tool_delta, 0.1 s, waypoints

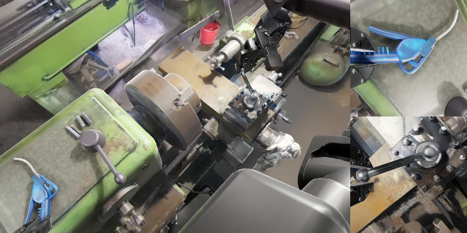R 290 687 539, -11 99 5, -98 -11 -14, 24. L -379 633 -43, -5 90 43, 98 -3 18, 22. Camera 662, 0 91 42, 100 0 0

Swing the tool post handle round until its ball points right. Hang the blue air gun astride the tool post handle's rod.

R496481501499500500476 L511498484502501500478
